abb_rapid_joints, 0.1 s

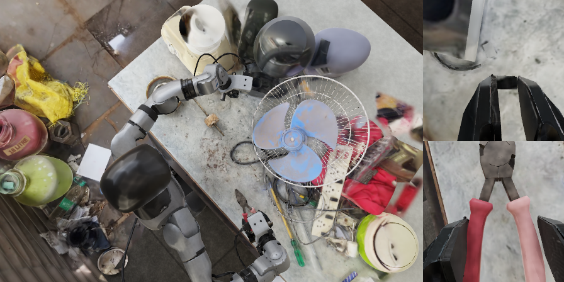R joints 44 -85 -33 0 40 -12 75, 159 -280 66, 13 56 -82, 97 -23 0, 55. L joints -89 32 -51 43 -20 63 -54, 414 75 62, 31 -38 -87, -77 -63 0, 16. Camera 150 -93 938, 9 11 -99, 75 -66 -1
T_ROB_R: MoveAbsJ [44.3,-85.4,-33.4,-0.3,39.9,-12.2,75.0], vmax, fine, tool0;
T_ROB_R: g_MoveTo 55.3;
T_ROB_L: MoveAbsJ [-89.5,31.8,-50.9,42.9,-19.7,62.9,-53.8], vmax, fine, tool0;
T_ROB_L: g_MoveTo 16.0;

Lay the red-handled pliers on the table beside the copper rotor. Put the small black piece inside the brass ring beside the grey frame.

T_ROB_R: MoveAbsJ [41.3,-85.8,-29.7,1.3,42.2,-14.9,76.1], vmax, fine, tool0;
T_ROB_R: g_MoveTo 41.1;
T_ROB_L: MoveAbsJ [-89.6,34.0,-51.7,38.8,-20.2,65.4,-54.9], vmax, fine, tool0;
T_ROB_L: g_MoveTo 0.0;
